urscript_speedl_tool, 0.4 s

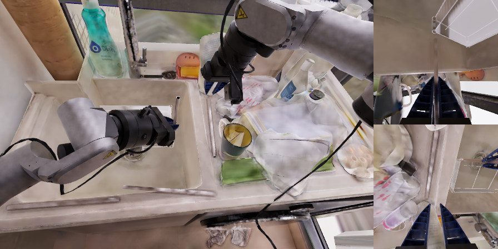R 131 431 424, -13 98 13, -97 -10 -20, 21. L 20 474 311, 59 61 52, -63 -6 78, 9. Camera 507, 10 83 55, 99 -12 0

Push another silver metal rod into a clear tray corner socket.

speedl(in_tool([-0.041, -0.036, 0.105, 0.26, -0.04, 0.40]), a=5) # right
rq_move(203) # right
speedl(in_tool([0.002, 0.003, 0.000, -0.01, 0.00, 0.00]), a=5) # left
rq_move(255) # left
